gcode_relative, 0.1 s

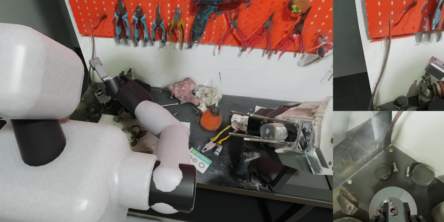R 573 199 58, 55 52 -65, 69 -72 0, 21. L 463 324 213, 93 -25 -27, -26 -96 -2, 70. Camera -177 -246 769, 68 12 -72, 17 -99 0

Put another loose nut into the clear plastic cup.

T1 G91 G1 X-17.3 Y-15.7 Z4.5 A0.0 B0.1 C-2.8 S20.4
